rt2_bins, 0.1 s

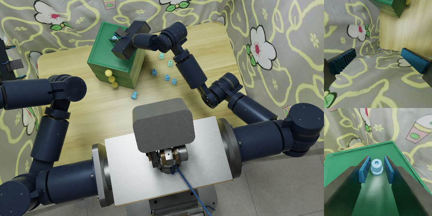R 559 101 265, 56 57 -60, 71 -71 -1, 27. L 417 412 462, 56 -3 -83, -83 1 -56, 92. Camera -36 22 1227, 25 -5 -97, -21 -98 0

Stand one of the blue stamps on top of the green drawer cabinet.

0 128 129 128 129 128 128 140 128 128 128 128 128 128 1
